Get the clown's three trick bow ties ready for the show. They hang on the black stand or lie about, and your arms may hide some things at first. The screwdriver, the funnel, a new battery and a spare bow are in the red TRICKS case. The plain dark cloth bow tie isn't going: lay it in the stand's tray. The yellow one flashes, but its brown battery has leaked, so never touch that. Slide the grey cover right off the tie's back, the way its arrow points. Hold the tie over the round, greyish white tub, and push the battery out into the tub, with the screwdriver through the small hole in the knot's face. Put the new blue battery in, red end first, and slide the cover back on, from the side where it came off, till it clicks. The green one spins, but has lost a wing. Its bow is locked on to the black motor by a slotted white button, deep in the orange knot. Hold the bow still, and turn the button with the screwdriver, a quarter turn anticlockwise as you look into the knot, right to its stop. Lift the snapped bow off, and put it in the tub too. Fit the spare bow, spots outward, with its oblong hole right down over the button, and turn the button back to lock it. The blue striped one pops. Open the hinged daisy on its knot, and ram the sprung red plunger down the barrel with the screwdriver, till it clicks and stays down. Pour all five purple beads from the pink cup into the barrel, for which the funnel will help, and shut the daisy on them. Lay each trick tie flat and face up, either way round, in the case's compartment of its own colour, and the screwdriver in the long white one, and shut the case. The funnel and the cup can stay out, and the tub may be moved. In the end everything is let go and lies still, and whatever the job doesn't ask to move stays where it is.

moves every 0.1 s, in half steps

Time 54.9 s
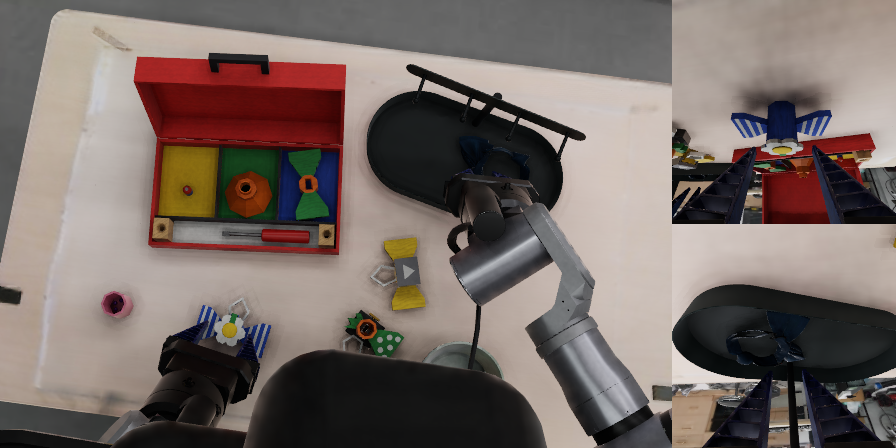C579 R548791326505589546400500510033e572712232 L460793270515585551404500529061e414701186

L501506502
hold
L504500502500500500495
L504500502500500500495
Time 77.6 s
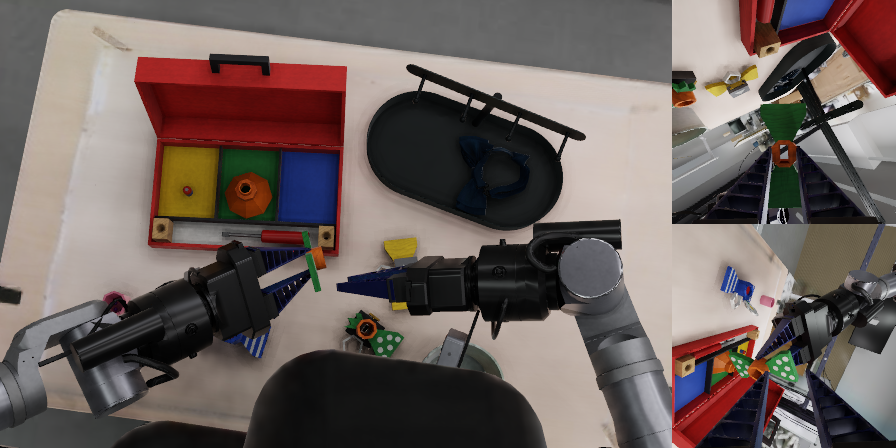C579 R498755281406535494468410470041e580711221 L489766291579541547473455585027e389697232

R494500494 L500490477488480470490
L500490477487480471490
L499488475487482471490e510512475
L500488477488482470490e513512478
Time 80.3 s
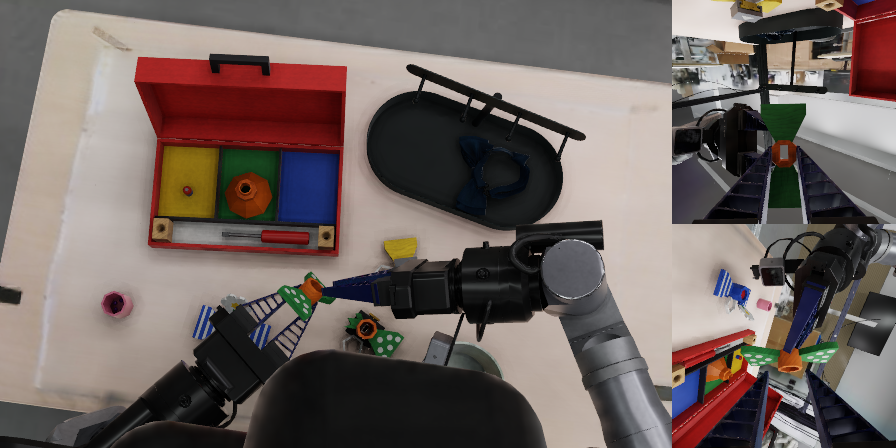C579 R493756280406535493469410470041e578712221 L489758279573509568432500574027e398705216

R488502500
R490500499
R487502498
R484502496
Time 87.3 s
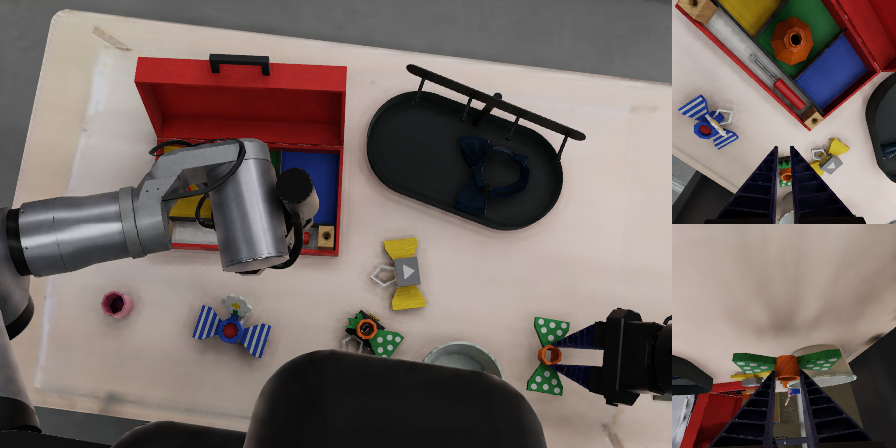C579 R571792262440580505486496401027e598699210 L479772297503600506572494570015e414690276

R503506493 L499500503501504502500
R501504495
hold
hold
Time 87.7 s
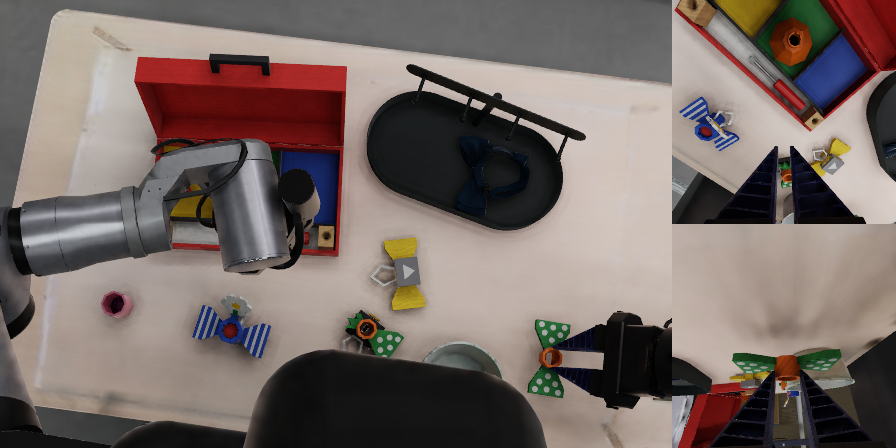C579 R572792261440580505486496401027e598699209 L479772297502600506573494569015e414689277

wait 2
R505518492503498498490 L497502507501516506500
R509534485507494496490 L496502512502532511500
R507540489 L496502516502536511500
R502540496 L496502516501534509500
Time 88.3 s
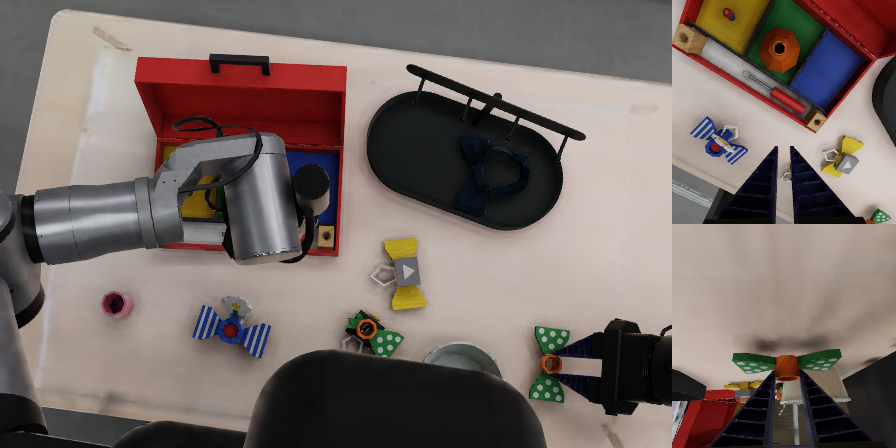C579 R573799259442581506489500401027e596701211 L478772300498600507586498551015e417688279

R500524500 L495502515501536506500
R502508499 L495500515502538503500
L496500512501536502500
L492500514498536501500
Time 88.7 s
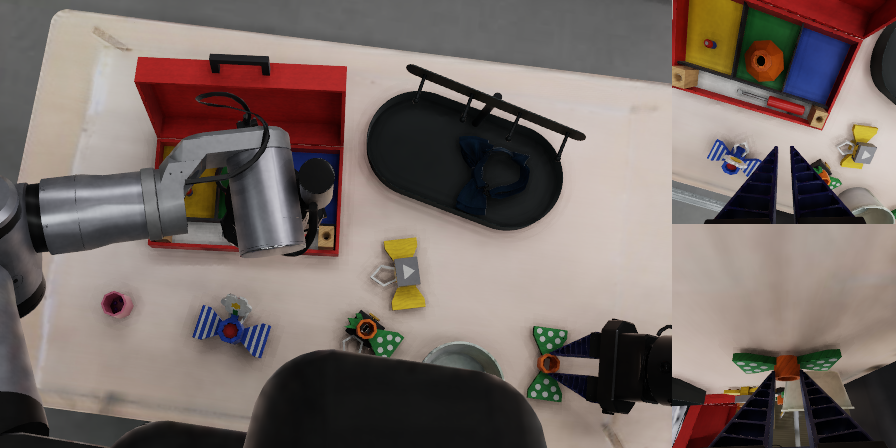C579 R573801259442581506488500401027e595702213 L478772302498600508597500524015e419686281

L493502511498536501500
L492504514499536503500e500500500
L493506511499538503500e502502499
L495506510497536502500
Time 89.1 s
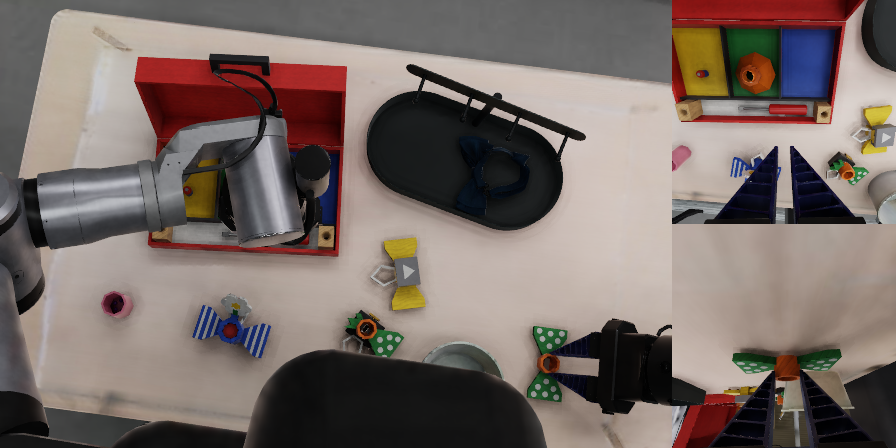C579 R573801259442581506488500401027e595702213 L477773304499600507600502496015e419685282

L495506508497536502500
L495506510498536504500
L495510508496536505500
L495510508496536505500
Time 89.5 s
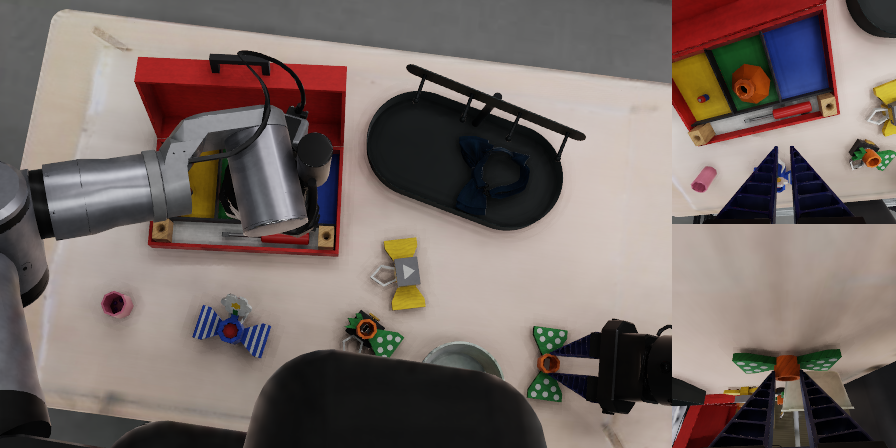C579 R573801259442581506489500401027e595702213 L476775305498600505595504468015e421683284

L494512506496536505500
L496512505494534506500
L495514503494534506500
L493514504495536508500
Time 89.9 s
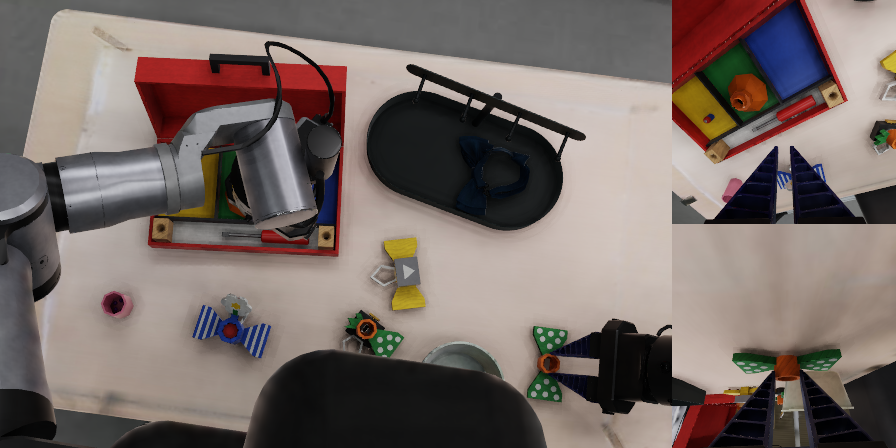C579 R573801259442581506489500401027e595702213 L475778306494600502583506444015e425683285

L492516502494536509500
L497516502494534509500
L492516502495534510500e529514498
L493518500493534511500e528514497
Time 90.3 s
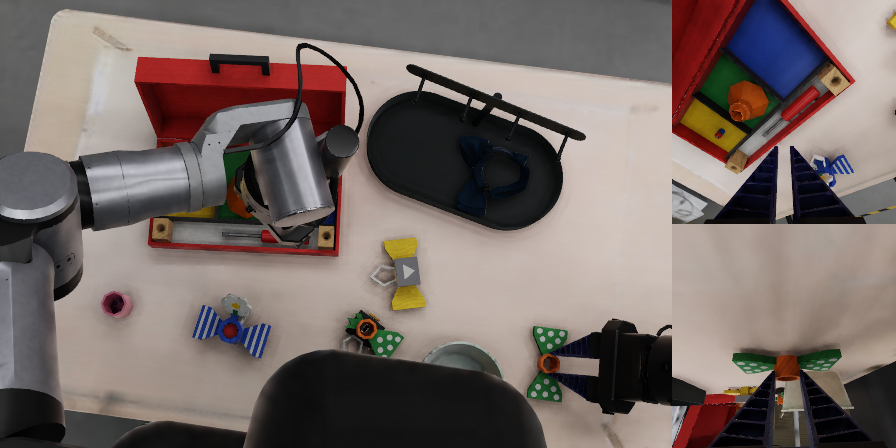C579 R573801259442581506489500401027e595702213 L474781306488599500564507423015e430684286

L495520499492534510500
L491520501493534511500
L491520501493534511500
L493522500493536511500
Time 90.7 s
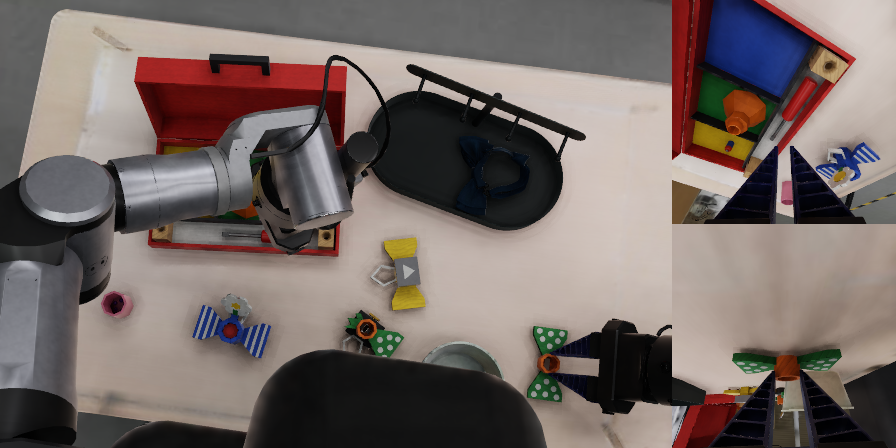C579 R573801259442581506489500401027e595702213 L473785306480598498541506409015e437686285

L491522501493536511500
L493520500493534511500
L492518502495532510500
L495516503496526509500
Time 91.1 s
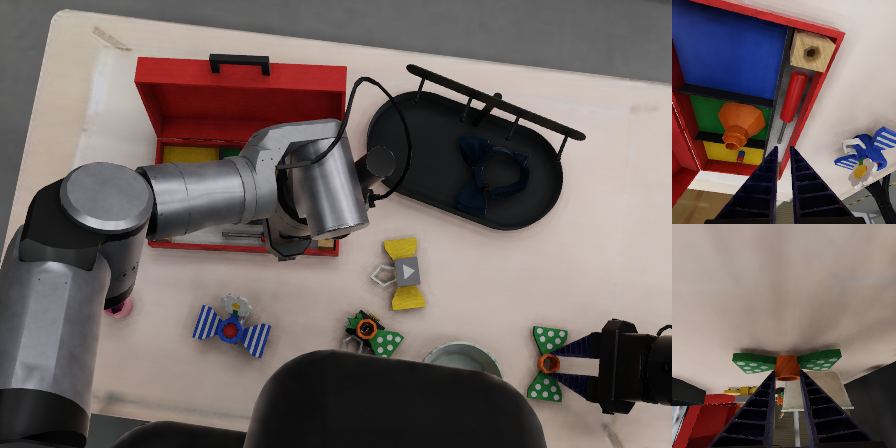C579 R573801259442581506489500401027e595702213 L472789305473596498519504402015e443687284

L495512503496520509500
L497506502498512504500
L495506503498512504500
L494508501499516505500
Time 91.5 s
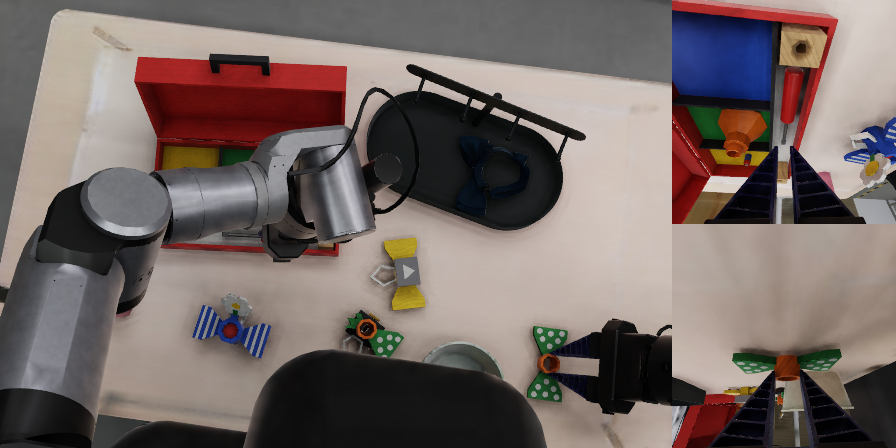C579 R573801259442581506489500401027e595702213 L471791306468595500505501400015e447688283

L498510501499516505500
L498510501496518505500
L497506502498510504500
L497502502
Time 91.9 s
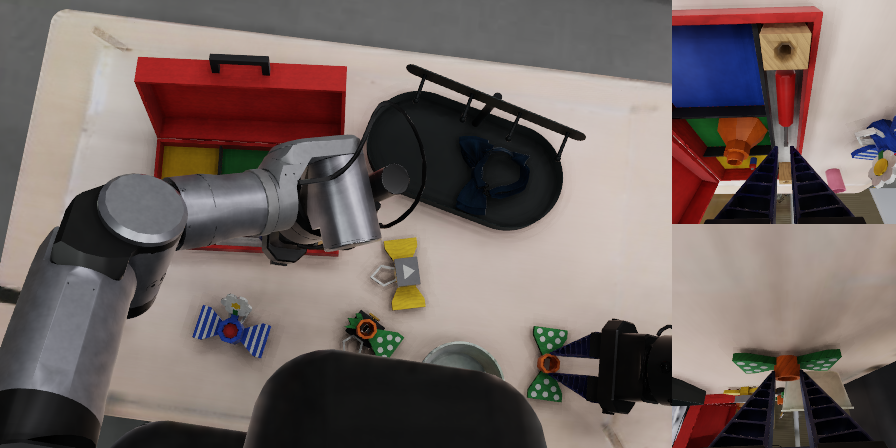C579 R573801259442581506489500401027e595702213 L470793305466594501496499400015e450689282

hold
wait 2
R500500500500500500516
R500500500500500500516
R500500500500500500514
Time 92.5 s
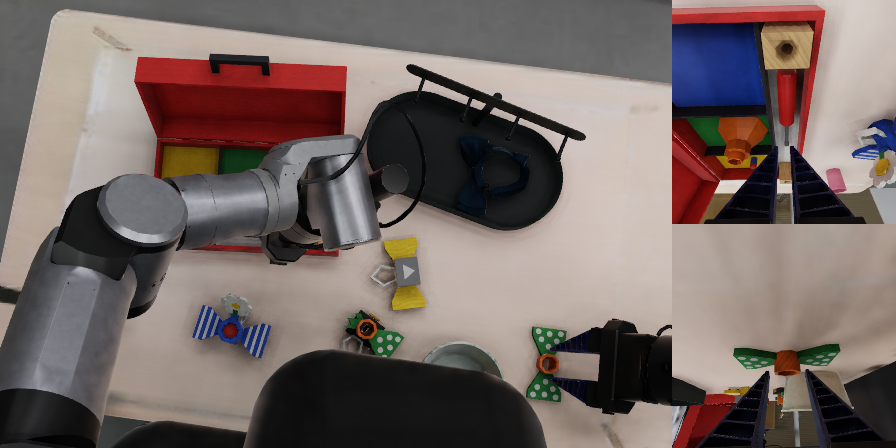C579 R573801259442581506489500401040e595702213 L470793306466594501496500400015e450689282

hold
hold
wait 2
R500470500 L497512499
R501440502 L495522499
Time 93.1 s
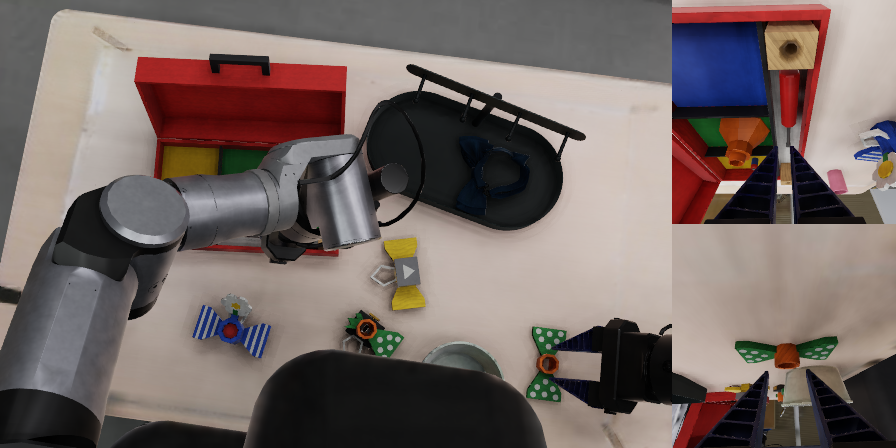C579 R573797259442581506488499401041e596701211 L470794306466594501496500400015e450690282

R501444502503498501500 L494522494
R471460506503494501500 L494520494
R444468508501492502500 L495520496
R433470513502490503500 L495522496
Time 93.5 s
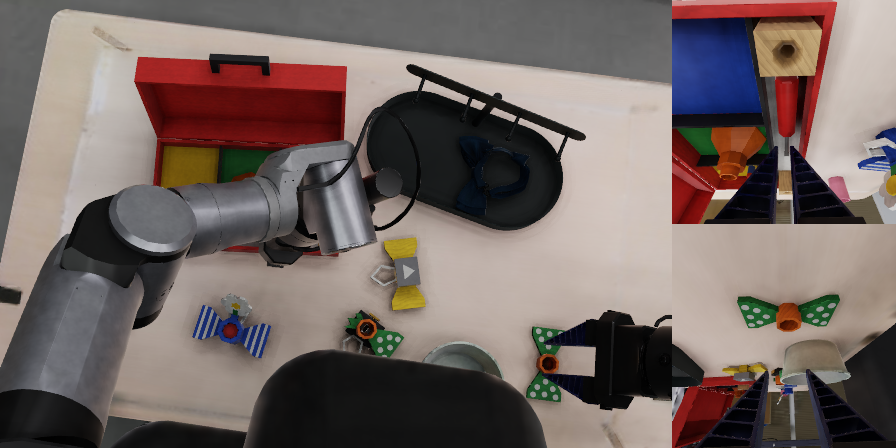C579 R567788261441581505492500400041e599698206 L469798306466594501496500400015e451692280

R435472512501492502500 L495520496
R433472513500492500500 L495516496
R435474512501490502500 L495514499
R434480515501490502500 L495516499
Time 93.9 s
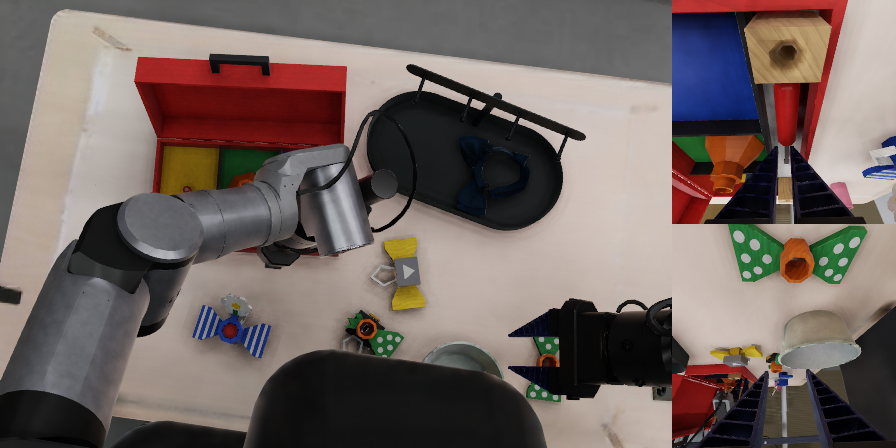C579 R554783263440580501498499400041e598699206 L468801305466594501496500400015e452694279

R428484516501492502500 L495518499
R431486514501492502500e480520510 L495516499
R434494515501492502500e474524516 L496508500
R431500517502492503500 L497506499
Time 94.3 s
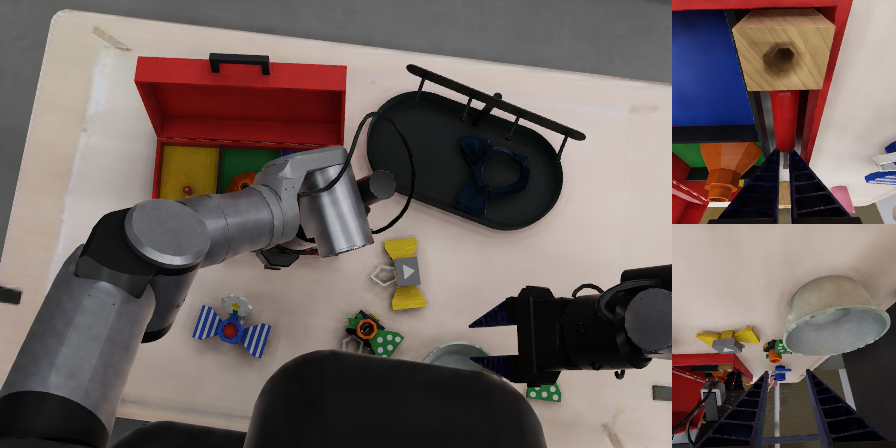C579 R540782266440580498503499400041e594702209 L467803305465594501496500400011e454695278

R432502516502492503500 L497504499
R431510514501492502500 L497504499502500499489
R431514517501492502500 L497504499502500499489
R436516514501492502500 L498502497
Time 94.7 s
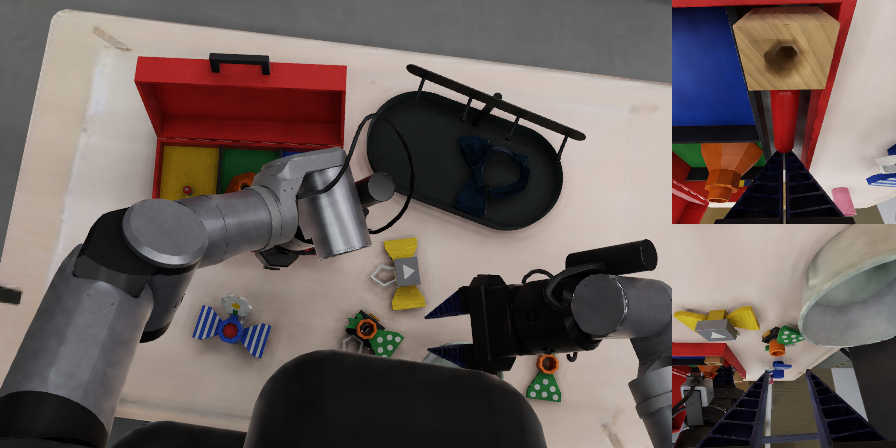C579 R527784269439579495509500400041e588707214 L467803306466594502496501400005e453695278

R461512510
R469510507500496500500
R500500500500500500500 L500500500
R500500500
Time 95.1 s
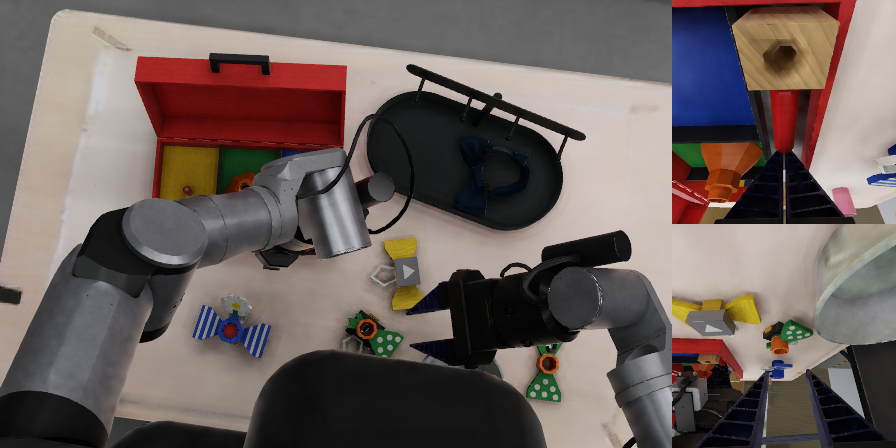C579 R523785270439579494511500401041e586708217 L467803306466594502496501400005e453695278

R503504501
R494502501
hold
hold
L506462499501498490497
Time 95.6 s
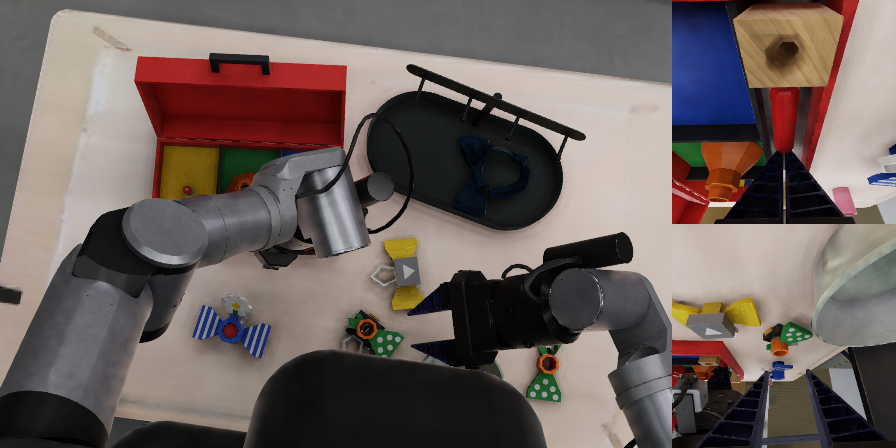C579 R523785270439579494511500401041e586708217 L467802305467594502497501400005e451694279

L513422499505496481497
L516434504504498476497
L527470498504500476497
L521488496505496474497
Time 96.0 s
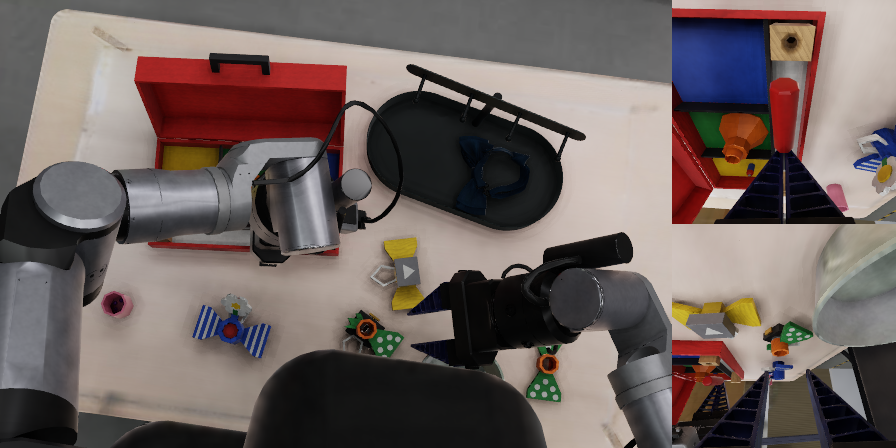C579 R523785270439579494510500401041e586708217 L470792306482598504500504400005e435687284

L518490498504494472497
L518490498505494469497
L522490498507494465497
L521492496507492465497
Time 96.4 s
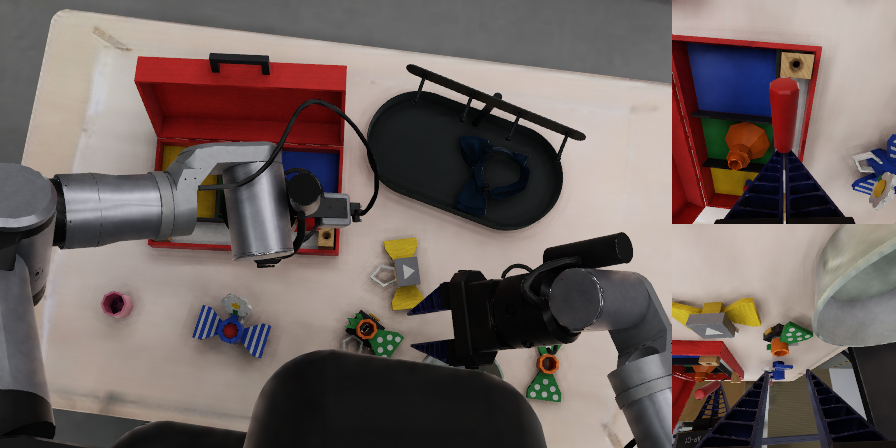C579 R523785270439579494510500401041e586708217 L474791306505600508507508401005e421685282

L521492496505492466497
L524490497507494465497e439510465
L521490499507492465497e440512459
L521492496504492465497
